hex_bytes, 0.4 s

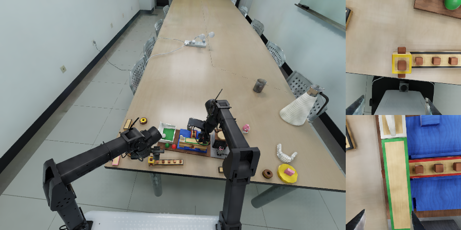R 163 682 460, -25 97 2, 29 5 95, 42. L -110 687 352, 3 96 26, 100 -3 -1, 57. Camera 820, 1 74 67, 100 -2 0

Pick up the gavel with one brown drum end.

88D79484781D854B7A85F7CD86899982D7EB7EC55A
